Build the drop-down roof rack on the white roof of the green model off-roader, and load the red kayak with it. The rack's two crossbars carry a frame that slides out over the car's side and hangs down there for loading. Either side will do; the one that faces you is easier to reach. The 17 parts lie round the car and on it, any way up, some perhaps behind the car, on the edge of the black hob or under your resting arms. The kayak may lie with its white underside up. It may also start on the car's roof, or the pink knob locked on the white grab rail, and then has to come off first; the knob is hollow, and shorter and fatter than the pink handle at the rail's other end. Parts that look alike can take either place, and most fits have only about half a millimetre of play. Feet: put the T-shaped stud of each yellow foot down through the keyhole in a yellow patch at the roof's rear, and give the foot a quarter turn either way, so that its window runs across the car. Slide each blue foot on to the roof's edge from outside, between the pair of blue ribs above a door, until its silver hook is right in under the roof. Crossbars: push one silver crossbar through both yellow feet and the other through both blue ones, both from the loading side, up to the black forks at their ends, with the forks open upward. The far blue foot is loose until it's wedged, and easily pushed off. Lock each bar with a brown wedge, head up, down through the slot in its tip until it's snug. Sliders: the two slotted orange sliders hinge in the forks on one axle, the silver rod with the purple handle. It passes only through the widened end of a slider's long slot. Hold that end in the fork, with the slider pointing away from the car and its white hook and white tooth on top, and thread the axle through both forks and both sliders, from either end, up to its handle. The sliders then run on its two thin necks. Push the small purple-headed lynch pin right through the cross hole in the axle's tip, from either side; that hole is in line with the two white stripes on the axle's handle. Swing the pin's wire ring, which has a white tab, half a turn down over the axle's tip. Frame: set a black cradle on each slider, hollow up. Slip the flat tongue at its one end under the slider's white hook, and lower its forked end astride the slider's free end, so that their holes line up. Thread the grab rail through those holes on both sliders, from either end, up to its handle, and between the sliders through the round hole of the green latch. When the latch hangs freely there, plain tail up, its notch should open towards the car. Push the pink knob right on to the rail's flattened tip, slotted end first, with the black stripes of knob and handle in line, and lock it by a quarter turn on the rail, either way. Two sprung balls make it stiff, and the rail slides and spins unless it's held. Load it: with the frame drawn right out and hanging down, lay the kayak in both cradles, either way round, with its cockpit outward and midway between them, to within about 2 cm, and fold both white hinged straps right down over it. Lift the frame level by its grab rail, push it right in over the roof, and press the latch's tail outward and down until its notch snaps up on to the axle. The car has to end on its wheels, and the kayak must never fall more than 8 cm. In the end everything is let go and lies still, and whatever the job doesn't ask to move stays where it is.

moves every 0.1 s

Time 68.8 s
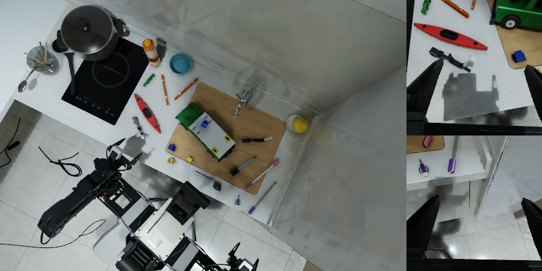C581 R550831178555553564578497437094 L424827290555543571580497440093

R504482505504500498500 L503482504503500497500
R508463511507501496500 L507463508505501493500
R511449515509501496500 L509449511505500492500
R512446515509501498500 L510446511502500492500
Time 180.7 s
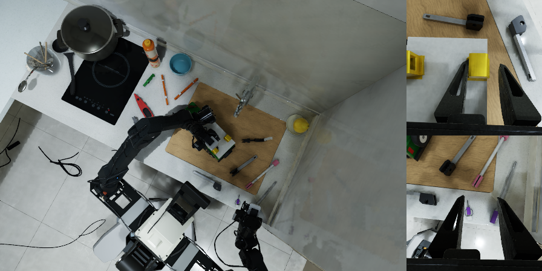C581 R550818228524571566594501465036 L514832286553565445428500431031

L487472515500496500510
L488463515501491500510
L498468503501487500505
L507476491502484500500
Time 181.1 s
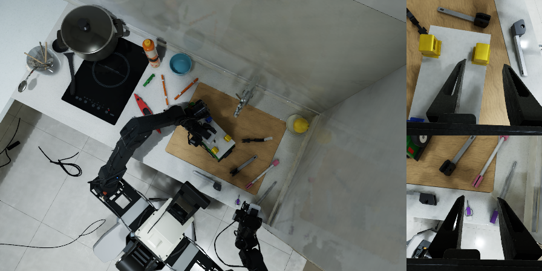C581 R550818228524571566594501465036 L511822290558567454440498420040

L511486481501484499500
L511492480500484499500
L510497481500484500500
L511499481501484500500
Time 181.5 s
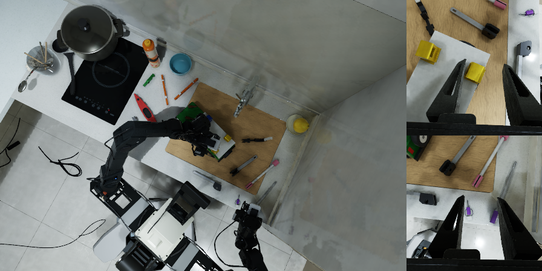C581 R550818228524571566594501465036 L516822284566569471463497407040

L511503480500484500500
L512506479500484501500
L512509480500484501500
L513510479500485501500
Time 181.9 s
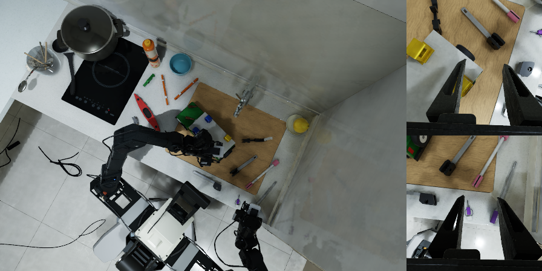C581 R550818228524571566594501465036 L521824278570570490488498401041

L511515478499485502500
L512517478499484502500
L512519478500484502500
L513521477500485502500
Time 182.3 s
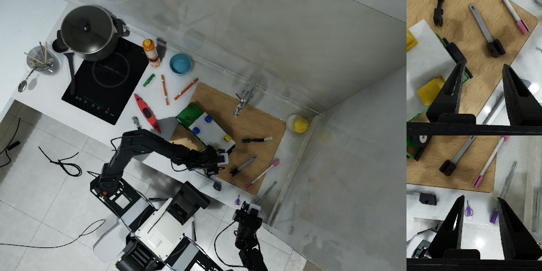C581 R550818228524571566594501465036 L524829273569572506511497401040

L513524477500485503500
L513526477500484503500
L514528477499484503500
L513530476499485503500
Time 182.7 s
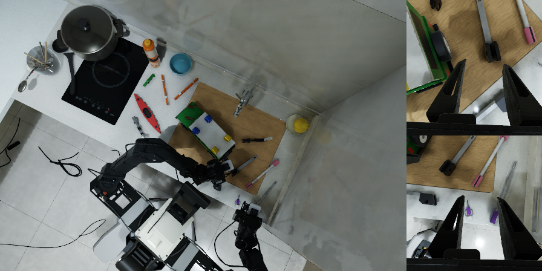C581 R550818228524571566594501465036 L529837267563574523537498407040

L509521483500492502500
L507521484500495502500
L507519489500491501500
L507518488500492501500
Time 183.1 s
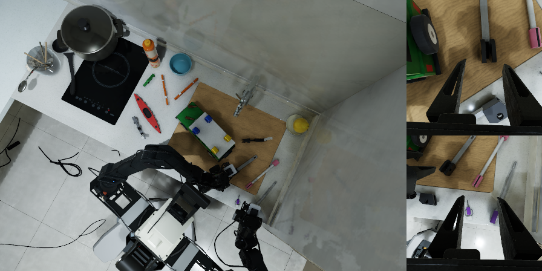C581 R550818228524571566594501465036 L532846262557576532551499414041

L505519487500495502500
L503512491
L502509494500498501500
L502508496
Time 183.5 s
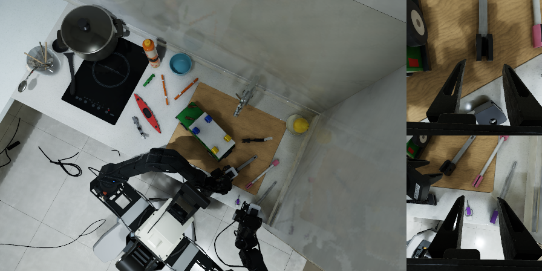C581 R550818228524571566594501465036 L533851260554577535555500416040

L503508496500498500500
L502509497500497500500
L503508497
L503507497500498500500
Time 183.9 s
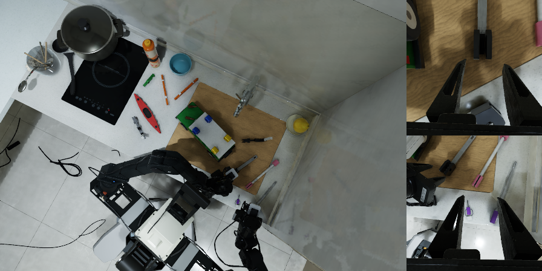C581 R550818228524571566594501465036 L533854259553577537557500418040

L503505498
L502503498
hold
hold
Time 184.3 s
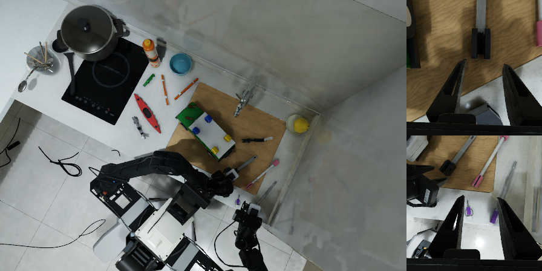C581 R550818228524571566594501465036 L533855258552577537558500418041

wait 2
L505506503
L509511506
L509514507
L507512505
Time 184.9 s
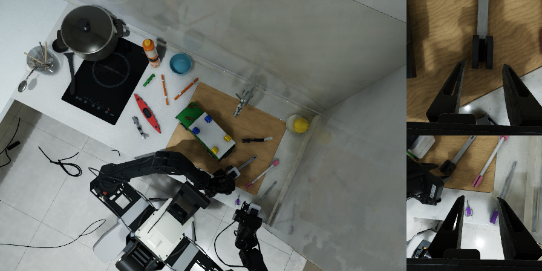C581 R550818228524571566594501465036 L536858260552577538559500419041

L506510503
L506508503
L505507503
L504505502
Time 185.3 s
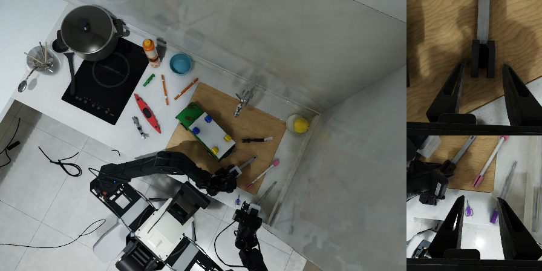C581 R550818228524571566594501465036 L538861262552577538559500419041

L504505501
L504505502
L504505502
L502503501500500499460
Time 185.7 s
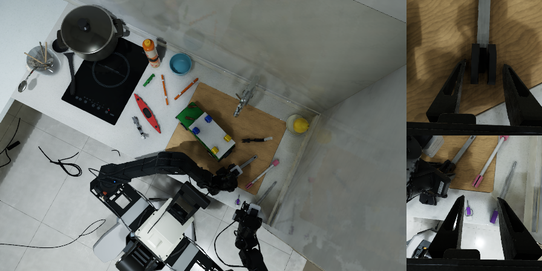C581 R550818228524571566594501465036 L539863263552577538559500419033

L501501500500501499460
L500500499500501500475
L500500499500501500476
L500500500500500500476
L500500500500500500476
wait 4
L498489499
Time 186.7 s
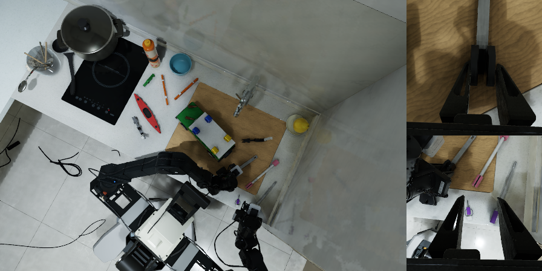C581 R550818228524571566594501465036 L539863263553576538558500419025

L497477498
L492466500
L489458502500500497490
L487457505500500496490
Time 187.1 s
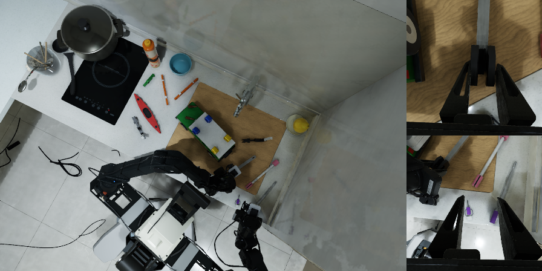C581 R550818228524571566594501465036 L535854262552577537557501418025

R494503507502496497540 L483460507501500497490
R487505513503492494540 L480461509501499497490
R482509515503490493540 L479461509501500497490
R487510509501494495524 L487472507
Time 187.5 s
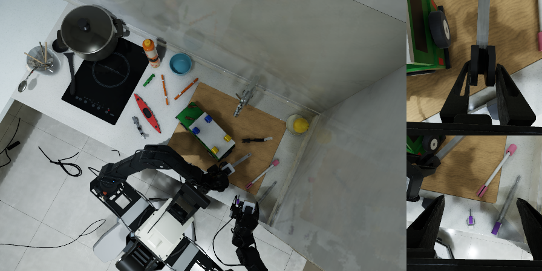C581 R547818233523566572596495473086 L528842265554575538557501418025

R487509509501494496511 L485473507
R484508513502491494500 L479472508
R481509516503490494500 L474468508501500497490
R487509509501494497500 L484474507500499496490
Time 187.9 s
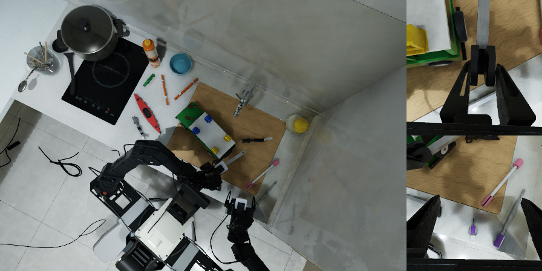C581 R542819238521561576598489482092 L520834267554575539556502417025

R487509509501494496500 L482477508500499497490
R484508514503491494500 L475477509
R480510516503490494500 L469474510500499498490
R486510509500494496500 L481479508499499497490
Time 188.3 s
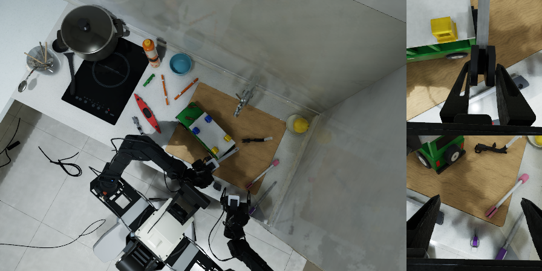C581 R537821243518556581598482491092 L511827269555574540556502417025

R486509509501493496500 L478484508498497497490
R485507513503491494500 L470488508497496498490
R482510515503490494500 L463488509497496499490
R486510509501494496500 L477488508498497499490
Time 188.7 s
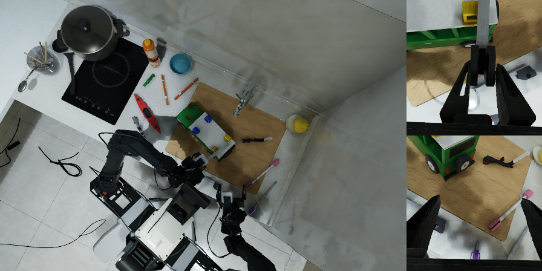C581 R532823248513551585597475500092 L500824272553575539560500420025

R487510509501494496500 L476491507498497499490
R484509513502491494500 L469495507498496499490
R481510515502490493500 L462497507498496501490
R487509509501494496500 L476495506499497500490
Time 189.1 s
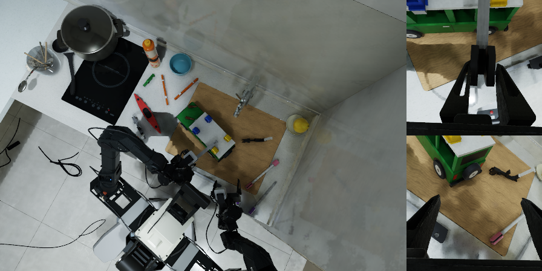C581 R528824252509547588594467508092 L490824274550577540564498423025

R487508510502494496500 L477497505499498500490
R485508514503492494500 L470501505499497500490
R483511516502491494500 L462503506499497501490
R488510510501494496500 L476500504
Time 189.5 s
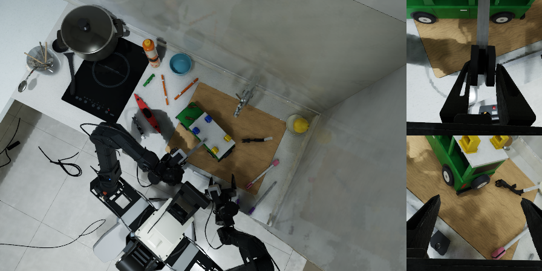C581 R523827257503543590590460516092 L479825275547578541567498426025

R488508512502494495500 L477499506500498499490
R484508516504491493500 L471501509501496499490
R483509517503491494500 L469503509
R481512519503490493500 L479504510501498499490
